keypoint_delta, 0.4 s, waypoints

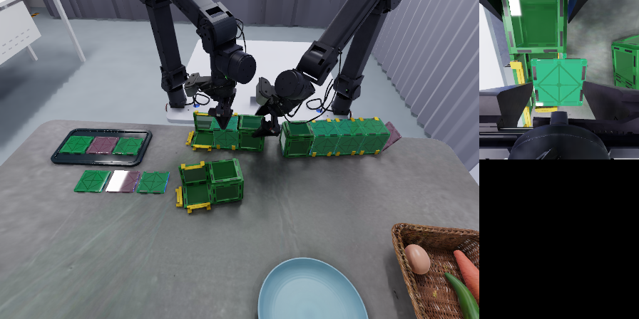R -38 450 581, 0 100 -7, -8 -7 -99, 70. L 55 484 601, -66 75 6, -8 1 -100, 81. Camera 560, 1 73 69, 100 -1 0

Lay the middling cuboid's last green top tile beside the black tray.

R450480480498499480502501520 L500501500501497530495499468
